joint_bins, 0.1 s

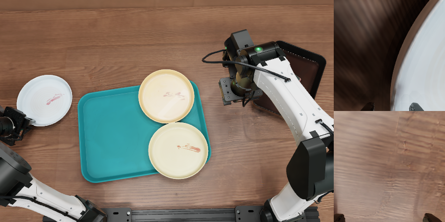R joints 16 104 87 -72 -2 7, 334 -153 130, 4 0 -100, 15 -99 0, 50. L joints 48 115 74 -45 22 -14, 296 485 27, 34 -22 -91, 81 -42 41, 24. Camera 27 41 900, 33 0 -94, -2 -100 -1

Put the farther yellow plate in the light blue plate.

128 128 128 128 128 128 135 131 123 135 115 129 131 67
